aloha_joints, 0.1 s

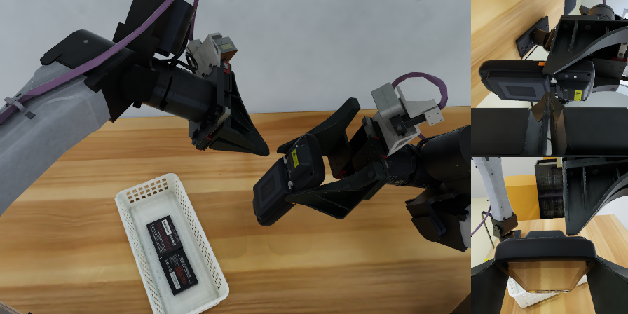R joints 33 70 29 64 -54 23, 189 -36 290, 2 97 23, 100 0 -7, 75. L joints -34 92 90 -47 48 -49, 226 5 300, -5 -86 -51, -4 -51 86, 0. Camera -64 74 723, 54 -7 -84, -7 -100 3
[-0.590, 1.603, 1.575, -0.827, 0.836, -0.849, 0.00, 0.571, 1.230, 0.506, 1.125, -0.944, 0.404, 0.86]

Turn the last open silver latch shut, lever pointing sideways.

[-0.591, 1.604, 1.579, -0.824, 0.839, -0.853, 0.00, 0.570, 1.230, 0.506, 1.129, -0.944, 0.404, 0.39]
